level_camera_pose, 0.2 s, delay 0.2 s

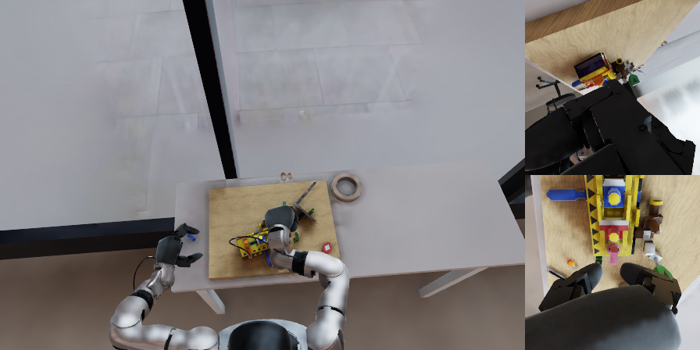R 40 1050 402, 24 97 7, -32 1 95, 21, tips -11 62 126, -11 91 123, -47 34 57. L -221 1019 343, 87 39 30, -12 -41 90, 54, tips 30 45 122, 32 108 127, 51 33 44. Camera 1173, -2 87 49, 100 2 0
R510762350524597507468501595021t500500500i500500500m500500500 L445755336587539530488459590054t500500500i500500500m500500500

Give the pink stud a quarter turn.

R510762351525596508468501595019i500499500 L445755336587539530488459590060
